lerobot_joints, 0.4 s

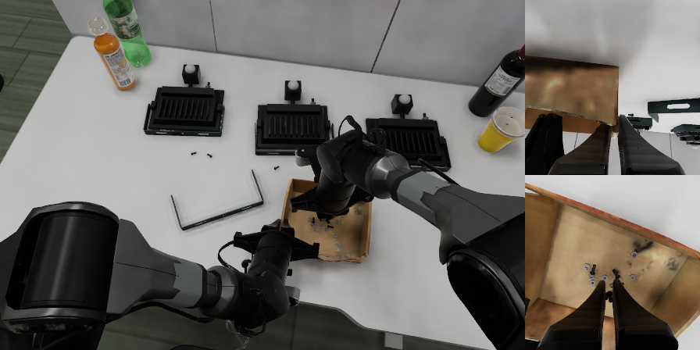R joints 39 114 -69 -3 53 18, 285 -99 48, -1 -2 -100, 34 -94 2, 6. L joints -76 118 -57 78 48 38, 240 -20 50, 73 -4 -68, -2 100 -8, 6. Camera 13 -28 705, 45 9 -89, 19 -98 0
{"right_j1.pos": 38.6, "right_j2.pos": 114.2, "right_j3.pos": -69.3, "right_j4.pos": -3.1, "right_j5.pos": 52.9, "right_j6.pos": 17.9, "right_grip.pos": 6, "left_j1.pos": -76.1, "left_j2.pos": 118.2, "left_j3.pos": -56.8, "left_j4.pos": 77.8, "left_j5.pos": 48.2, "left_j6.pos": 38.0, "left_grip.pos": 6}

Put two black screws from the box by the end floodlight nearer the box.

{"right_j1.pos": 38.4, "right_j2.pos": 113.5, "right_j3.pos": -70.8, "right_j4.pos": -2.8, "right_j5.pos": 53.7, "right_j6.pos": 17.5, "right_grip.pos": 1, "left_j1.pos": -76.1, "left_j2.pos": 118.2, "left_j3.pos": -56.8, "left_j4.pos": 77.8, "left_j5.pos": 48.2, "left_j6.pos": 38.0, "left_grip.pos": 3}
